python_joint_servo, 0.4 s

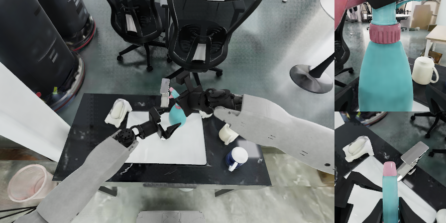R joints -42 -46 65 119 -74 -42 -29, 537 5 302, 56 52 -65, 68 -73 0, 20. L joints 3 35 -35 -99 30 -6 25, 516 21 203, 51 -86 -4, -86 -51 1, 88. Torso joints -101. Base. Head 0 58. Camera 158 59 814, 53 -2 -85, 0 -100 2
right.servo_j([-0.734, -0.795, 1.126, 2.068, -1.295, -0.733, -0.499])
right.gripper.move(0.020)
left.servo_j([0.056, 0.614, -0.605, -1.734, 0.519, -0.105, 0.445])
left.gripper.move(0.088)
torso.move(-0.101)
base.move(0.000, 0.000, 0.000)
head.move(0.000, 1.019)

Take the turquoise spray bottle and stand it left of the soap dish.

right.gripper.move(0.000)
left.servo_j([0.082, 0.584, -0.620, -1.711, 0.506, -0.094, 0.439])
left.gripper.move(0.090)
